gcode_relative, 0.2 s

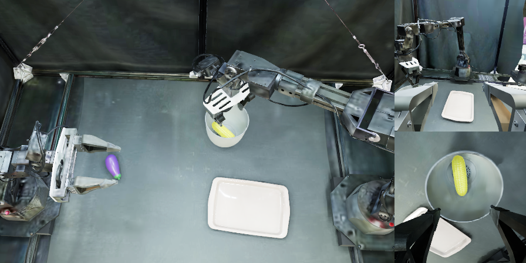R 220 -84 151, -1 -1 -100, 65 -76 0, 63. L 13 174 302, 3 -100 1, -100 -3 7, 65. Camera -228 -2 987, 43 1 -90, 4 -100 1

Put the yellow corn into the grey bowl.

T1 G91 G1 X-7.2 Y-9.1 Z22.5 A0.0 B0.0 C0.0 S65.2
